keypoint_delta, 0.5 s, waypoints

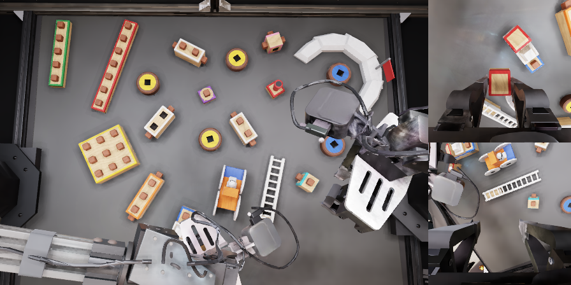R 171 456 -2, -28 94 -20, 56 32 76, 50. L -12 621 -113, 0 100 0, -46 0 89, 31. Camera 712, 0 99 14, 100 0 0

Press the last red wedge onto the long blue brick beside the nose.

R500500500498498497503501503 L485479518525499476472500527
